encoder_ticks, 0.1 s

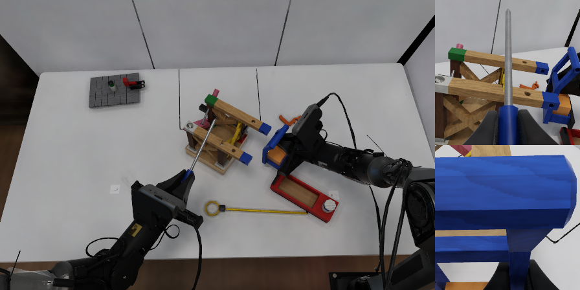R joints 5 101 -36 -62 -40 22, 364 -149 109, 57 62 -54, 77 -63 8, 10. L joints -69 71 -15 -49 -51 21, 228 75 228, 81 -55 -19, -52 -84 16, 13. Camera 1 4 861, 43 1 -90, -3 -100 -2
2100,3201,1635,1342,1587,2304,10,1260,2851,1877,1494,1463,2287,13

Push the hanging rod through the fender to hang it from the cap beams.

2138,3307,1635,1385,1487,2248,0,1065,2855,1878,1202,1422,2457,0
